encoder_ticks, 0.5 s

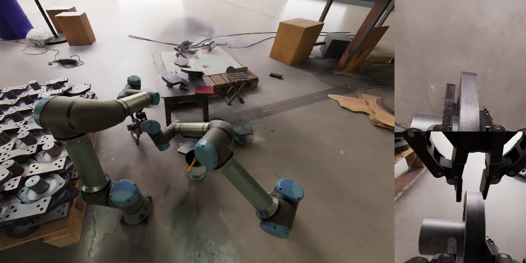R joints 144 -33 61 -176 -101 197, 514 451 170, 65 55 -53, 57 -81 -15, 30. L joints 81 -78 102 -117 -74 134, 587 493 189, 11 27 -96, 61 -78 -15, 29. Camera -340 57 954, 71 -1 -71, -2 -100 0
3682,1669,2746,44,899,4295,30,2964,1159,3203,718,1211,3577,29

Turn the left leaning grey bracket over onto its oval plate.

3671,1632,2803,13,923,4313,29,2941,1173,3156,781,1238,3553,30
